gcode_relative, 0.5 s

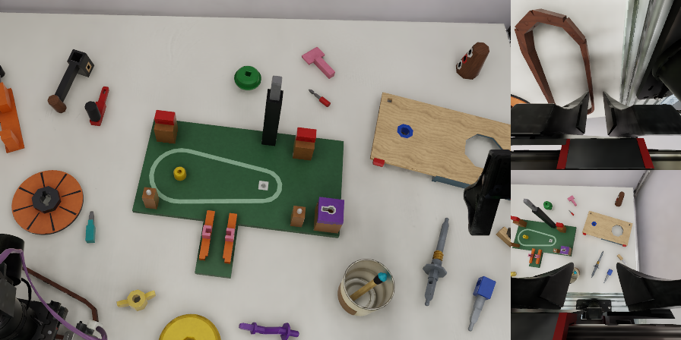R 238 -307 306, 83 0 -56, 0 -100 0, 91. L 123 353 14, -3 0 -100, -98 19 3, 30. Camera -12 22 863, 44 -4 -90, -1 -100 4

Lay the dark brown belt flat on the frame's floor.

T2 G91 G1 X0.4 Y0.3 Z-0.1 A0.0 B-0.2 C0.1 S29.4
